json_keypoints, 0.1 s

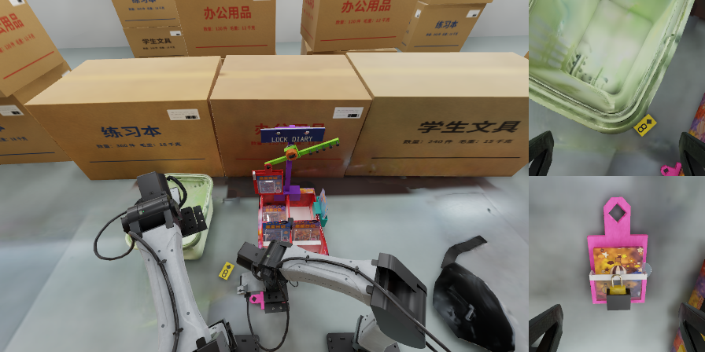R 137 51 78, 1 0 -100, 100 6 1, 93. L 248 312 273, 41 17 -90, 38 -92 0, 97. Camera -71 69 822, 68 1 -73, -1 -100 -2
{"right": {"points": [136.4, 51.4, 197.6, 80.5, 47.8, 77.3, 193.5, 54.9, 77.9]}, "left": {"points": [198.5, 290.9, 380.3, 270.3, 257.4, 272.7, 225.1, 365.8, 272.9]}}

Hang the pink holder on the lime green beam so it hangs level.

{"right": {"points": [136.8, 51.4, 195.0, 82.1, 48.3, 74.5, 193.7, 55.1, 75.5]}, "left": {"points": [198.7, 291.0, 380.4, 270.8, 257.2, 272.9, 225.3, 366.3, 273.1]}}
